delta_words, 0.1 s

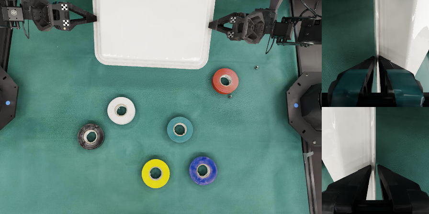R 151 537 313, -82 46 33, 57 71 41, 5. L -153 535 326, 85 45 27, 52 -72 -45, 5. Camera 678, 3 98 19, 100 -3 0

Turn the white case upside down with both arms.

R right 1 down 17 away 9 tipnear 7 tipright 4 close 5 L right 3 down 18 away 3 tipnear 7 ccw 1 tipleft 5 close 5
